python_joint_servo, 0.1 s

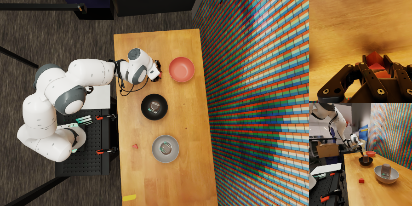R joints 62 39 -23 -112 -18 163 73, 542 406 32, 40 -7 -91, 17 98 1, 40. Camera 502 87 1246, 0 11 -99, 100 1 1
arm.servo_j([1.075, 0.681, -0.400, -1.954, -0.317, 2.836, 1.266])
arm.gripper.move(0.040)

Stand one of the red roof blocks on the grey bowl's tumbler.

arm.servo_j([0.825, 0.446, -0.218, -2.047, -0.190, 2.691, 0.839])
arm.gripper.move(0.000)
